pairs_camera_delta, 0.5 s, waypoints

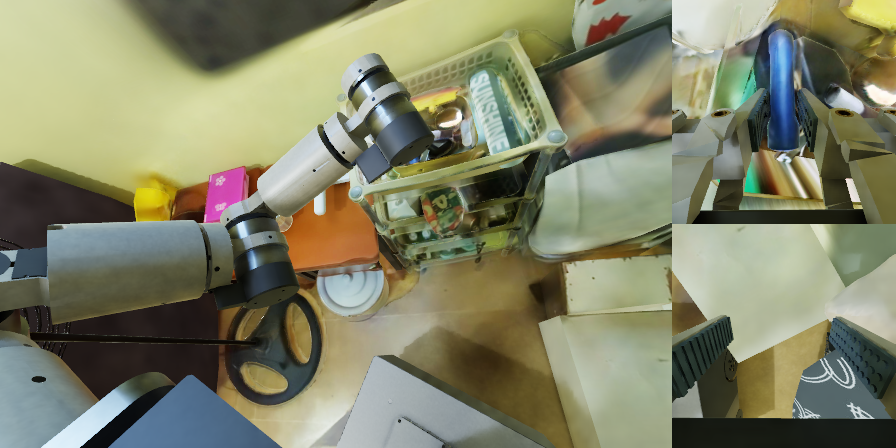R 683 437 499, 46 15 88, 82 30 -48, 76. L 147 -162 670, 36 3 93, 81 -50 -30, 24. Base. Head 34 74. Camera 636, -35 -34 -87

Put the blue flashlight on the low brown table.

R: position x=+0 y=+0 z=+0 | L: position x=-4 y=+1 z=-9 rotation rx=-0.1 ry=+0.5 rz=-0.2 grip=-24 | base forward=+0 left=+0 turn_left=+0.0 | head pan=-0.3 tilt=-0.1
